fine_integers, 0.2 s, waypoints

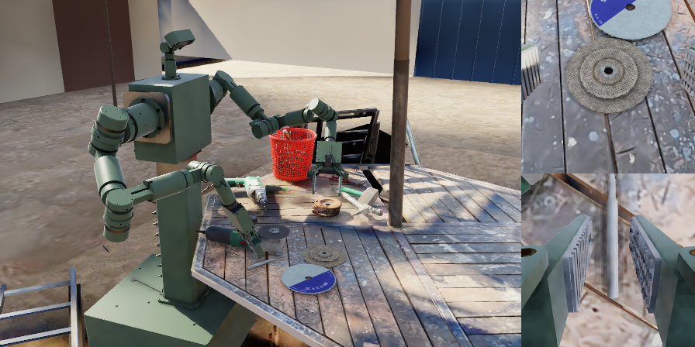R 440 -264 55, 26 35 -90, 80 -61 -1, 24. L 614 -20 194, 13 -75 -64, -99 -17 -1, 83. Camera 937 -1618 861, -32 88 -34, 94 34 0
44039,-26428,5463,-25767,-12730,-5937,2442,61431,-1976,19396,18674,-15775,8732,8297

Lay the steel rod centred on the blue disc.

43989,-26719,2725,-25944,-12641,-5904,2584,61419,-2017,19399,18690,-15760,8726,8520
